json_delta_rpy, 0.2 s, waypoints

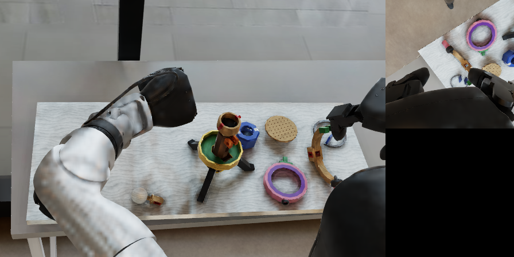R 303 -188 186, 0 -1 -100, 47 88 -1, 60, tips -24 62 126, -23 132 118, -53 60 56. L 422 120 128, 69 11 -71, 15 -99 0, 5, tips 0 77 124, -1 88 127, 42 40 58. Camera -135 202 780, 61 -16 -78, -8 -99 14

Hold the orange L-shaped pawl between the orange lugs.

{"right": {"position": {"x": 0.0, "y": 0.1, "z": -0.1}, "grip": 0.69, "thumb": {"thumb_x": 0.1, "thumb_y": 0.4, "thumb_z": 0.0}, "index": {"index_x": 0.1, "index_y": -0.2, "index_z": 0.0}, "middle": {"middle_x": 0.0, "middle_y": 0.0, "middle_z": -0.1}}, "left": {"position": {"x": -0.9, "y": -3.9, "z": 2.9}, "rotation": {"roll": -0.5, "pitch": 0.1, "yaw": -0.6}, "grip": 0.00, "thumb": {"thumb_x": 0.0, "thumb_y": -0.1, "thumb_z": 0.0}, "index": {"index_x": 0.1, "index_y": 0.2, "index_z": 0.1}}}
